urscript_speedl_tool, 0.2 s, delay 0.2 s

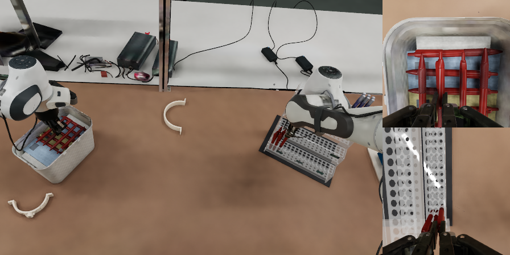R 471 936 642, 0 100 0, -49 0 -87, 8. L -419 954 615, -1 100 0, 85 1 -52, 9. Camera 1097, 7 82 57, 100 -9 0

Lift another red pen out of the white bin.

speedl(in_tool([0.000, 0.000, 0.000, 0.00, 0.00, 0.00]), a=5) # right
rq_move(255) # right
speedl(in_tool([0.000, 0.000, 0.000, 0.00, 0.00, 0.00]), a=5) # left
rq_move(255) # left
